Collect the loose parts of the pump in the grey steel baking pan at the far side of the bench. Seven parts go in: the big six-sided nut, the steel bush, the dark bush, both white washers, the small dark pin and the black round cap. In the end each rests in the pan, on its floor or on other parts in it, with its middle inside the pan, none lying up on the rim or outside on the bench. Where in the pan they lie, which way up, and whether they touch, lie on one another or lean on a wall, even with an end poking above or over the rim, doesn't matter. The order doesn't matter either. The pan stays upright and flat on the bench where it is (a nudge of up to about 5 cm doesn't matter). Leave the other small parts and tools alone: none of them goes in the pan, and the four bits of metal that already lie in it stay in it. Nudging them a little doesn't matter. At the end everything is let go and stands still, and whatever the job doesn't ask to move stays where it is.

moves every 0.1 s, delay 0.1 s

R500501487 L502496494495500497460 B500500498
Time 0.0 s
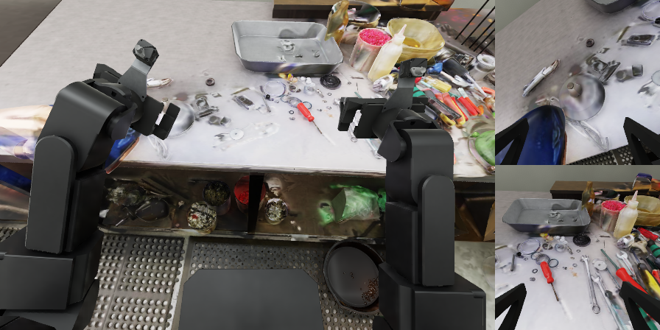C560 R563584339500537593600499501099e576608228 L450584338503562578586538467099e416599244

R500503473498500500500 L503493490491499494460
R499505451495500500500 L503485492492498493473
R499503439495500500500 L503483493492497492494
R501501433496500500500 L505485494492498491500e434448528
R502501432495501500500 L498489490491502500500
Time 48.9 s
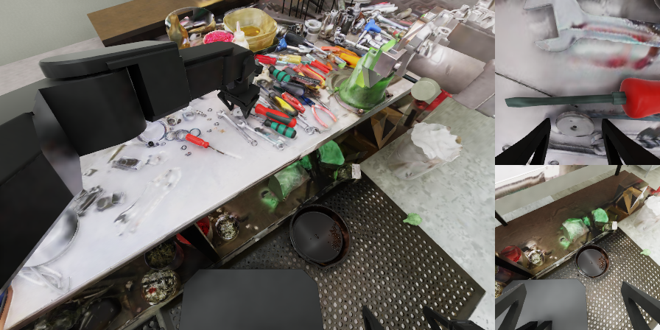C560 R567607240501564577600500499099e575542135 L499624363501600501582500443053e453545307

L499501499
hold
L499501499500500500477
L499501499500500500477
L498500499500500500488
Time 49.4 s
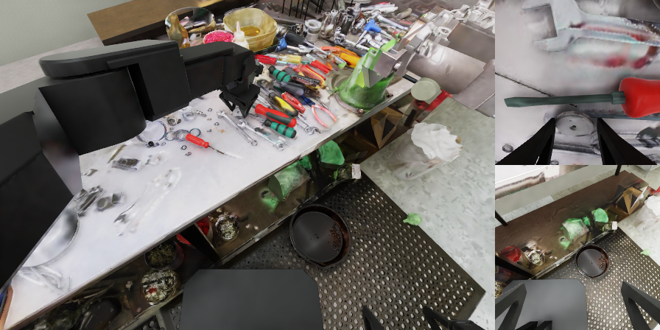C560 R567607240501564577600500499099e575542135 L499624363500600500582500442040e453545307

L498499499500500500494
L498499499500500500494
L498499499500500500494
L499484499500500500504
L499470499
L491452505504498498500
L477440513507492497500
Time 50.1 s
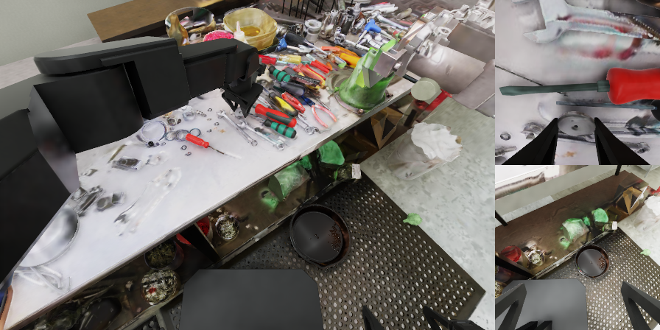C560 R567607240501564577600500499099e575542135 L500619361498600499582501443037e450543307

L456455519510485496500
L444475521512481495500
L436491518512477495500
L433497517513475495500
L436499516513475495500
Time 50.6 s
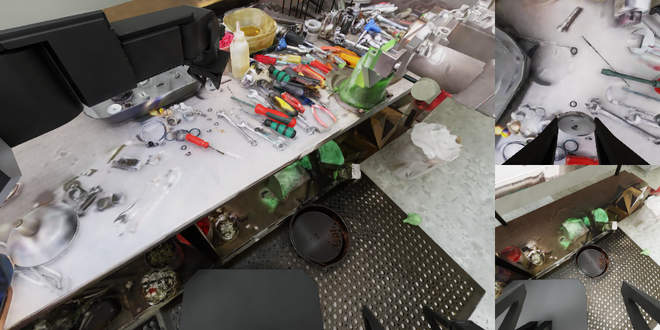C560 R567607240501564577600500499099e575542135 L477605372501598519596504473037e431538304

L438498516513476496500
L438497517512479496500
L437498517511480496500
L441508516506485497500
L445518515502490499500
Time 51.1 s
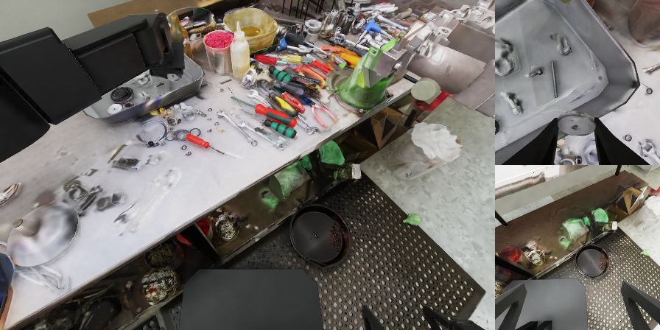C560 R567607240501564577600500499099e575542135 L451605381497592540600500509037e418543297

L459525511500492500500
L474528507499494499500
L492523505499498498500
L503517503
L503506502e506507500
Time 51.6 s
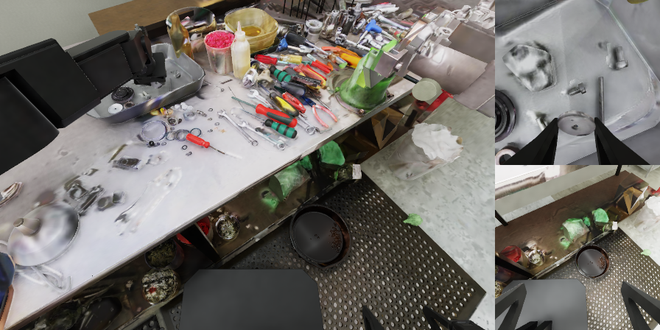C560 R567607240501564577600500499099e575542135 L436616386493591540599501515037e419546297

hold
hold
hold
hold
L501499501501499499516
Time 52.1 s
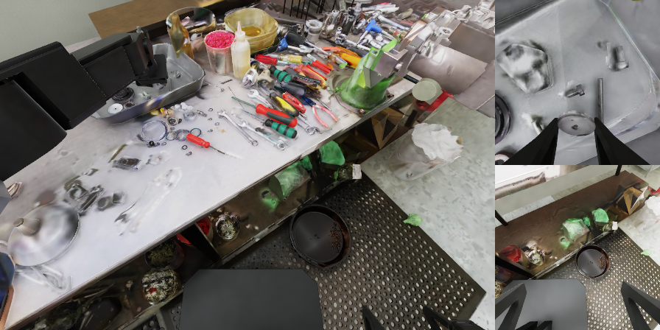C560 R567607240501564577600500499099e575542135 L437617386494591540599500516037e421547297

L501500500500499499516
L502501499500500500511
L501500500
hold
hold
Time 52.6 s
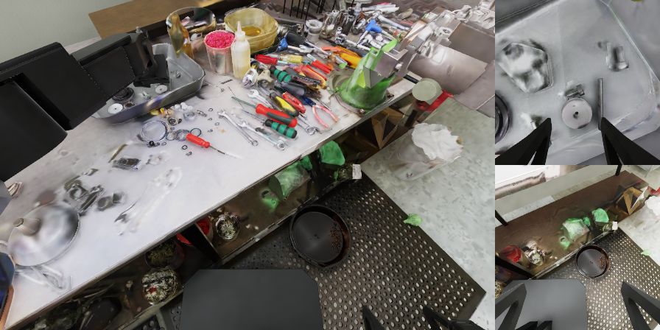C560 R567607240501564577600500499099e575542135 L437617386494591541599499516051e420547297

L501499501
L504483491499502500500
L506466482498505500500
L518461473498520501500
L517469465495528503500
L521480464493532504500
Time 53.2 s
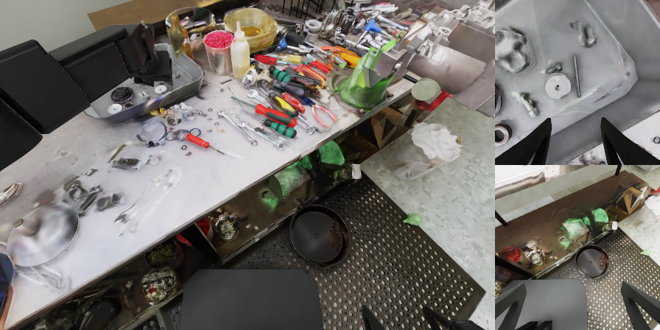C560 R567607240501564577600500499099e575542135 L444610377502594534600498501051e414545294

L526487467493532504500
L526497467493530504500e492495496
L525503466493528504500e496498497
L515515477495517502500
L507529486497509502500
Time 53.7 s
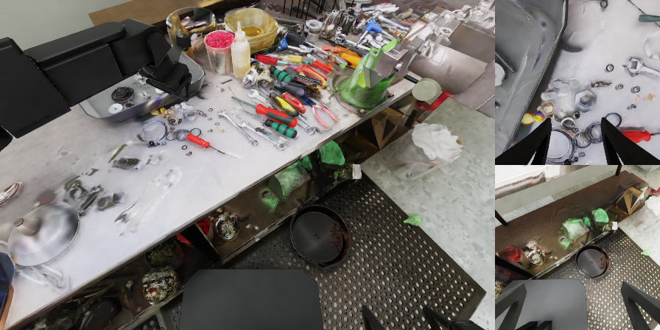C560 R567607240501564577600500499099e575542135 L460607361512598518586499450051e409542292

L500531494497503502500
L498528499498500503500
L498514501
L496506499
L495503498
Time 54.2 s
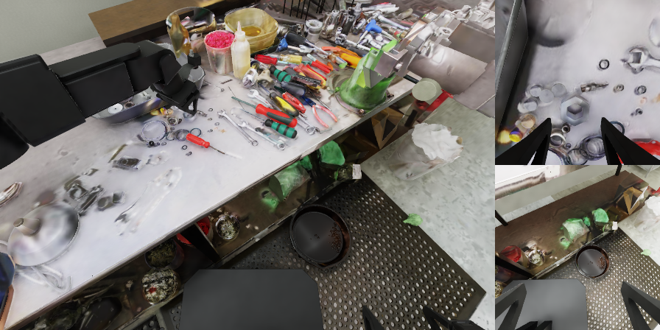C560 R567607240501564577600500499099e575542135 L463616360512598516584498446051e412545292

L495503499
L495503498
L495503499
L496502499
L496501500
L497500500
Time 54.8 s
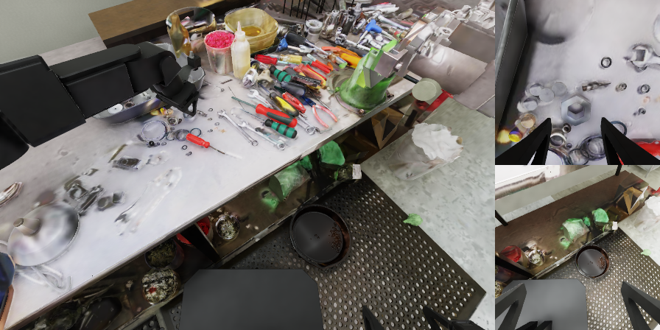C560 R567607240501564577600500499099e575542135 L462617359511598515584499445051e412545292

L498500500
L498499500
L498499500
L498499500
hold
L499501499
L500503499499501500500
L500506498
L499509499499500501500
L501510499
L504510500
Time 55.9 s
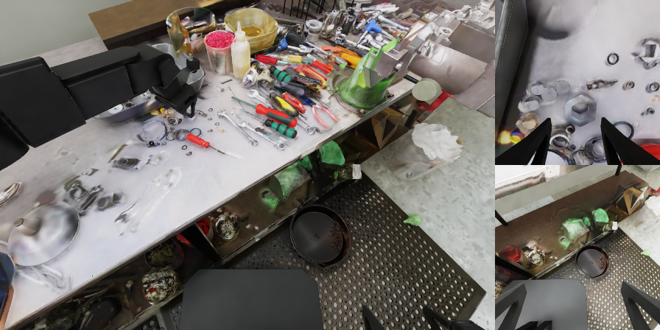C560 R567607240501564577600500499099e575542135 L460619359510598515584500445051e412546292

L507508500
L508507500
L507506499
L506506499
L506504499
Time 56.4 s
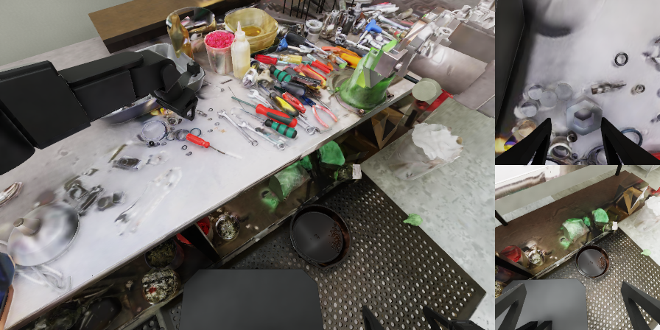C560 R567607240501564577600500499099e575542135 L460622360509599514584500445051e413547293

L507502499
L507501499
L507501499
L506501499500501499472
L502501499500501500472
